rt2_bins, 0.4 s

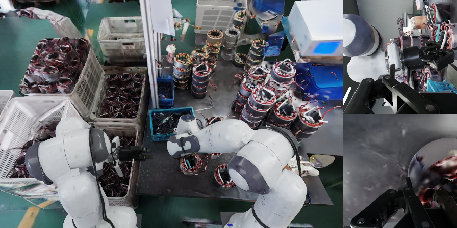R 337 -17 47, -25 6 -97, -23 -97 -1, 26. L 329 144 189, 0 -100 0, 0 0 -100, 80. Camera -99 47 1163, 57 -1 -82, -2 -100 -1

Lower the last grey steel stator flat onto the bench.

0 132 128 147 125 126 129 106 128 128 128 128 128 128 23
